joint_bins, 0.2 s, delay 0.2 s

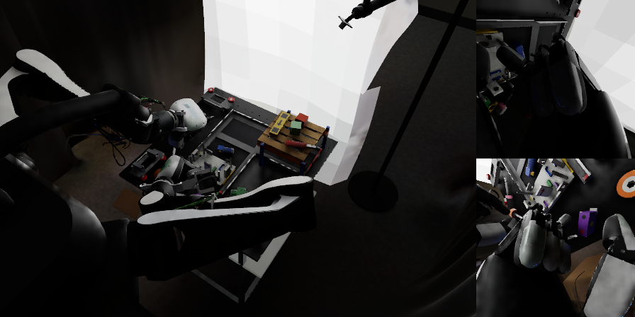R joints -38 -85 17 -102 -76 -15, 258 -36 71, 18 -18 -97, -68 -74 1, 50, tips 36 107 71, 37 33 78, 23 74 6, 39 72 -7, 54 70 -19. L joints 19 -68 33 82 69 -11, 380 93 96, -3 -23 -97, 98 -19 2, 9, tips 37 -91 71, 35 -56 73, 19 -74 13, 34 -73 -1, 49 -73 -14. Camera -164 -429 899, 55 34 -77, 53 -85 0

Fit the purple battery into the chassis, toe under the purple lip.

128 127 128 128 127 128 127 128 128 128 128 128 128 128 128 128 128 128 128 128 128 128 128 128 128 128 128 128 40 128 128 128 128 128 128 128 128 128 128 128 128 128 128 128
